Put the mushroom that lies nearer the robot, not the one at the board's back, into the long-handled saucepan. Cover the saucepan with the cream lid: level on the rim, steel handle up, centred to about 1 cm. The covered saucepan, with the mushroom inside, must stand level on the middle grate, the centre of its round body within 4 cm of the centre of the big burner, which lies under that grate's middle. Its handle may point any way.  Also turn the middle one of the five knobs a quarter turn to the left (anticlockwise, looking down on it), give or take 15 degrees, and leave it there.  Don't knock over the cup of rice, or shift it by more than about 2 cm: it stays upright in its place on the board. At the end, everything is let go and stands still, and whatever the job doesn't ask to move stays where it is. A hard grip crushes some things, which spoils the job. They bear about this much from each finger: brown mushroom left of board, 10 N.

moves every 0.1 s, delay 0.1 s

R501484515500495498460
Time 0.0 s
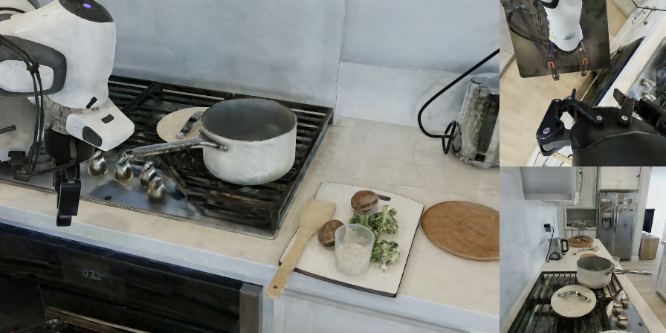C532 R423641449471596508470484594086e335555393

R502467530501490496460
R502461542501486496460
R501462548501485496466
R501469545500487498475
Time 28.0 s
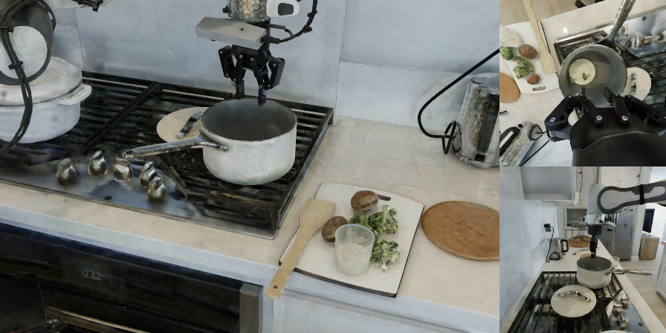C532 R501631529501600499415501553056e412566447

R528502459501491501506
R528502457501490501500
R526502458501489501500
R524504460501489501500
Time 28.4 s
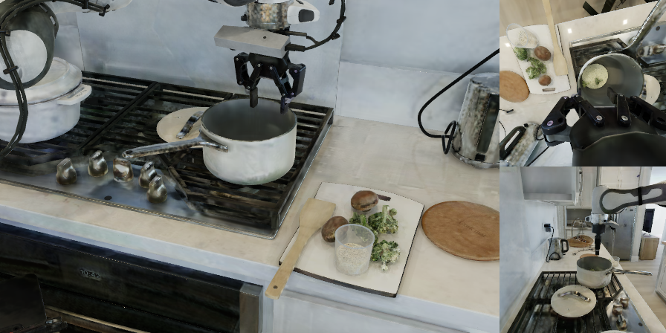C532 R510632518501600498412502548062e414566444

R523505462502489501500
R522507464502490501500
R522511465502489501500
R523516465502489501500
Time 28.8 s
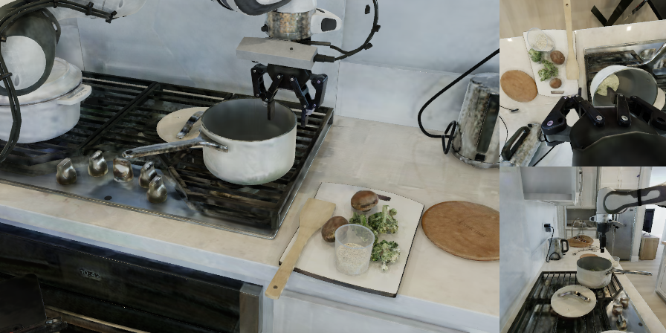C532 R519633504501600498408502540062e417566440

R522518468502489501500
R523523470503490501500
R524526472503490500500
R524527474503490499500
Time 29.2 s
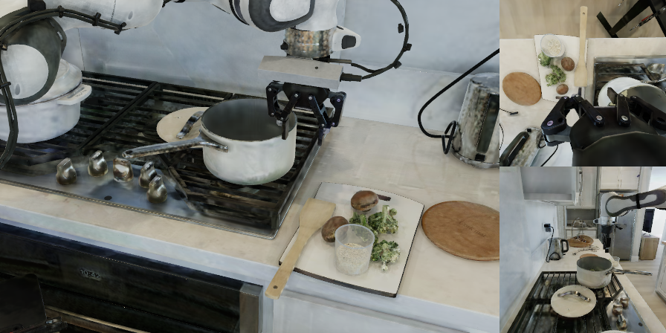C532 R525638494499600497405500532062e421568438

R524531475503489499500
R523533475503489499500
R521532477503490499500
R516525484503492499500
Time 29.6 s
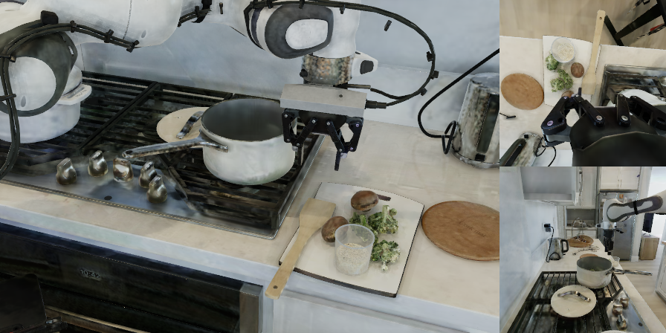C532 R532647485499600497403499524062e424571436

R513521487503493499500
R511518490503493498500
R511515491503494498500
R510514491503494498500
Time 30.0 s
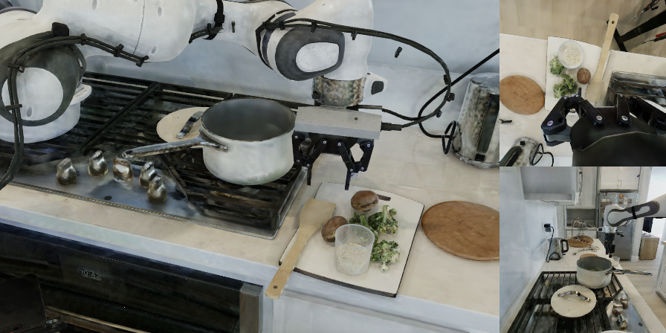C532 R535652481498600497402499520062e427573435

R509513492503495498500
R508511493503496498500
R507510494503496499500
R506510495503496499500
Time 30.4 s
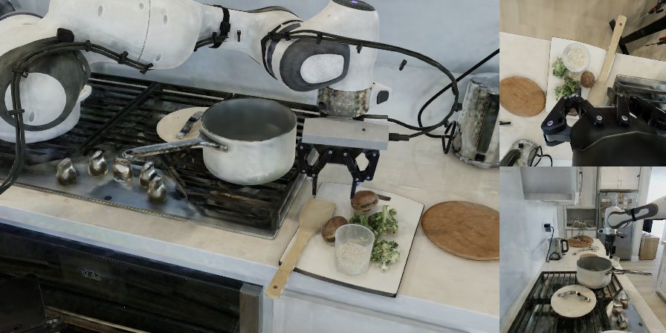C532 R537655478499600497401499517062e428574434

R506509495503496499500
R507509496503496498500
R506507498503497498500
R505505500503497498500
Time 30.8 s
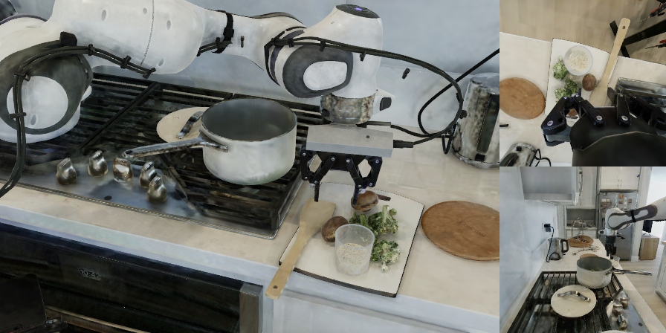C532 R538657477498600497401499515062e429574434

R503503501503497498500
R503502501503497498500
R503502501503498498500
R503502501503498498500
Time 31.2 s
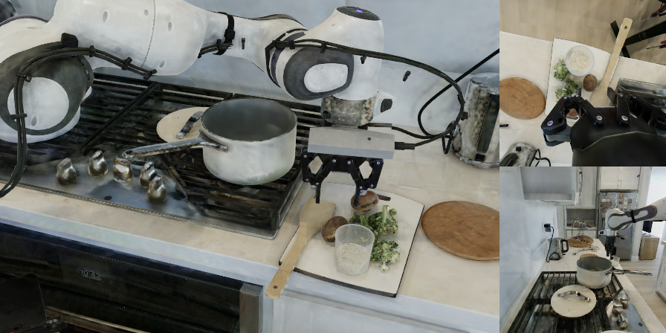C532 R539657477499600497401499514062e429575434

R501502500503498499500
hold
R498500500
R497498501
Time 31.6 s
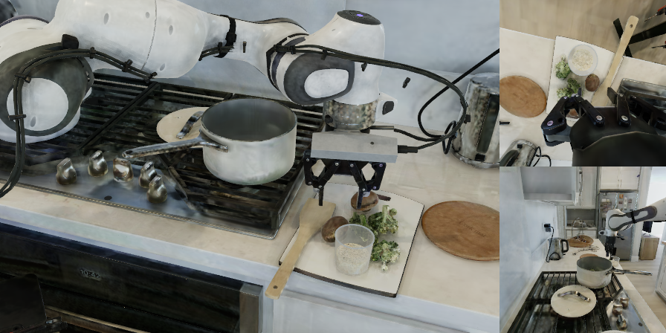C532 R540659476500600499401500513062e429575433

R496497502
R496497502
R497497500
R499498499
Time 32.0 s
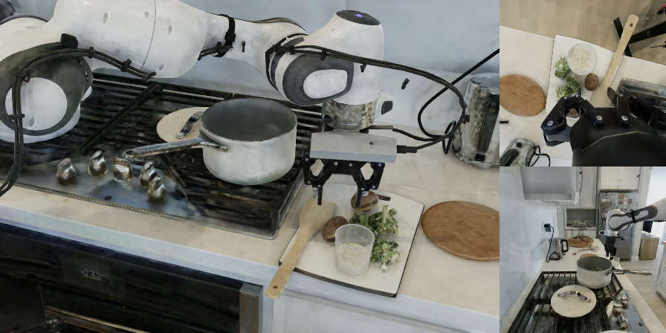C532 R540658477500600500401500512062e429574433

hold
hold
hold
hold
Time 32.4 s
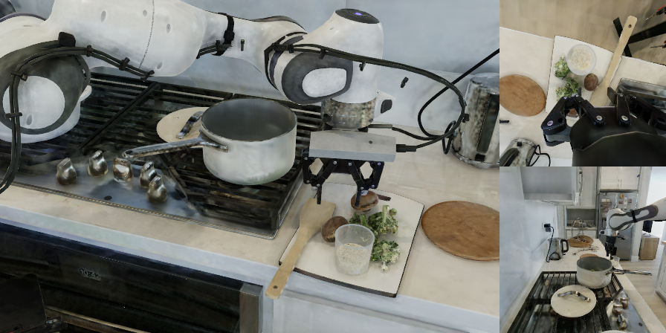C532 R539658477500600500401500512062e429574432

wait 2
R501501500500500500481
R501501500500500500481
R501501500500500500485
R501501500500500500494
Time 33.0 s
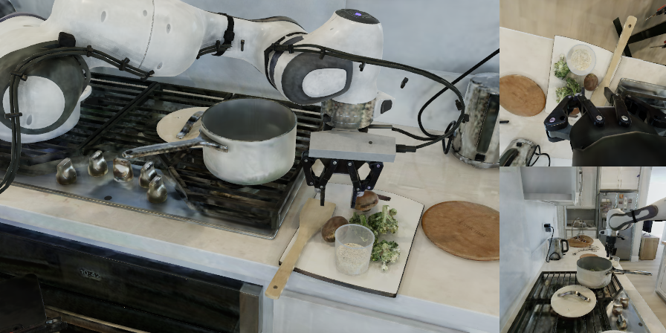C532 R539658477500600500401500512046e429574432

hold
hold
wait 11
R502510501500500500520
R503521501499499500520
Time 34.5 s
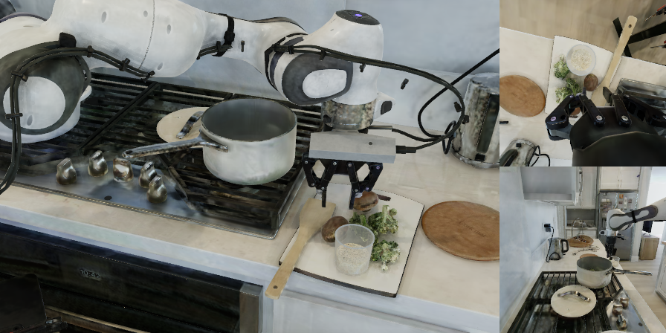C532 R539658476500600500401500512045e429574433

R503531501499499500516
R502534500499499500507
R501529499
R500523498
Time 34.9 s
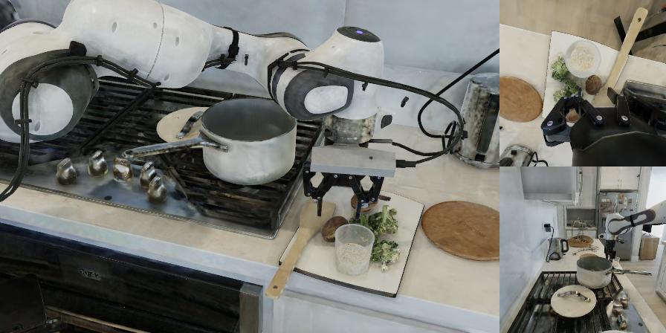C532 R540666477499600500401499512063e431576433

R499517498
R499513498
R499511497
R499510497
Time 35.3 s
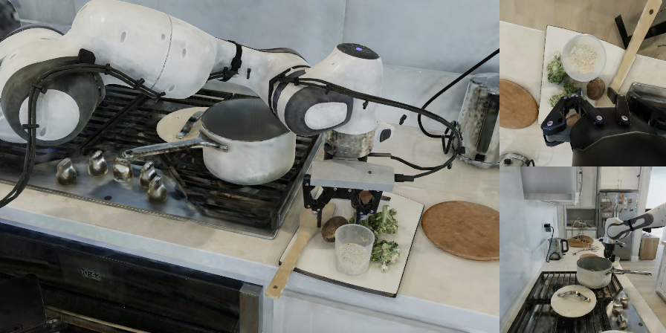C532 R540672477499600500401499512063e432578434

R499509497
R499509497
R499510497
R499508497
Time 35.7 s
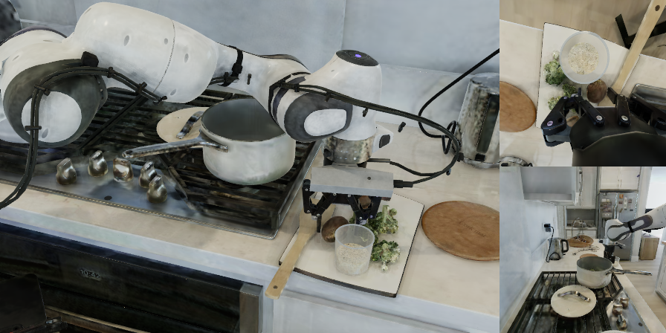C532 R540675477499600500401499512063e432579434

R499506497
R499503497
R499501497
R499500497
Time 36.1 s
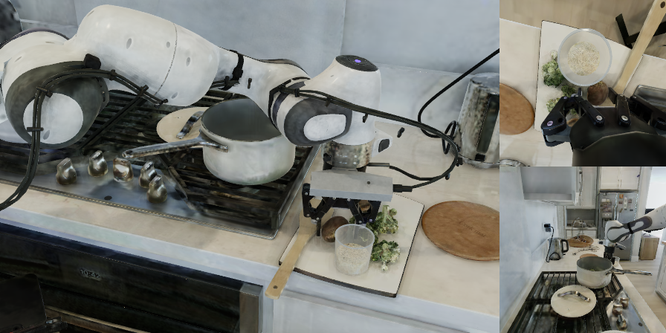C532 R540677477499600500401499512063e433579434

R499499497
R499499498
R499498498
R499498498
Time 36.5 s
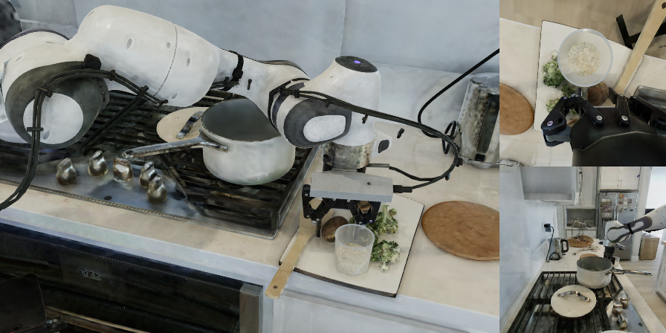C532 R540677477500600500401500512063e433579434

R498498499
R498498499
R498498499
R498498500
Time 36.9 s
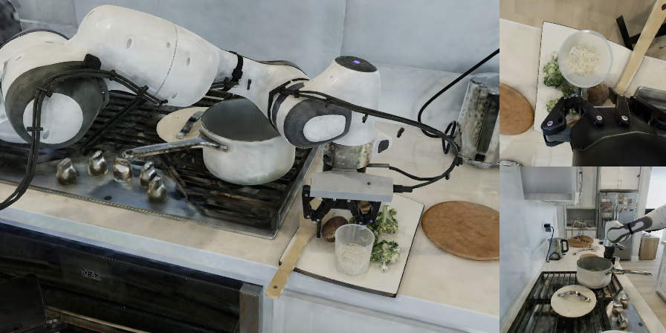C532 R540677477500600499401500511063e433579434

hold
hold
hold
hold
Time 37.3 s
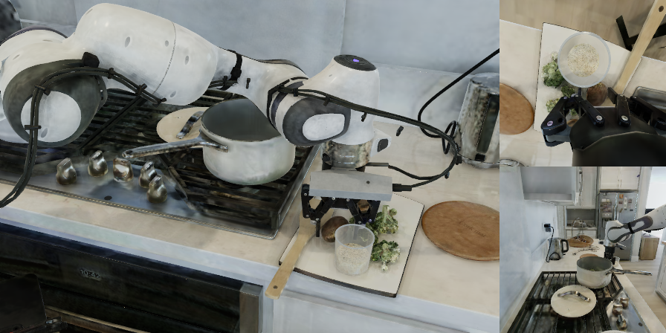C532 R540676476500600499401500511063e432579434

hold
hold
R501500501500500500480
R501500501500500500480
R501500500500500500484
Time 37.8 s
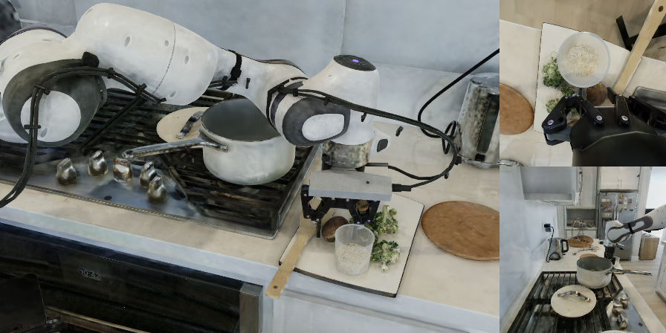C532 R540676477500600499401500511049e432579434

R501500500500501500493
hold
hold
hold
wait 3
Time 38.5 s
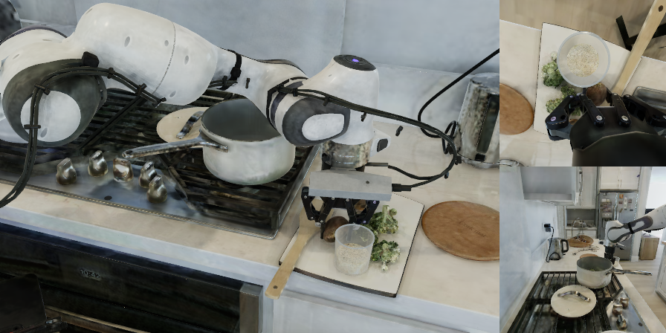C532 R540676477500600499401500512043e432579434

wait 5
R501498500
R501495500
R501492500
R500489500
